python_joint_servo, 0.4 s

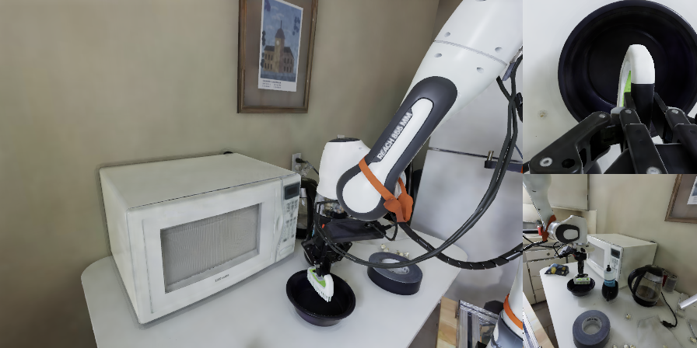R joints -1 -3 0 -160 -1 160 36, 385 -6 120, 2 0 -100, 60 80 1, 20. Camera 173 548 544, 59 -76 -28, -78 -62 4
arm.servo_j([-0.021, -0.052, -0.002, -2.798, -0.023, 2.785, 0.629])
arm.gripper.move(0.020)

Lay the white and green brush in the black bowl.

arm.servo_j([-0.018, 0.138, -0.009, -2.769, -0.044, 2.928, 0.646])
arm.gripper.move(0.000)
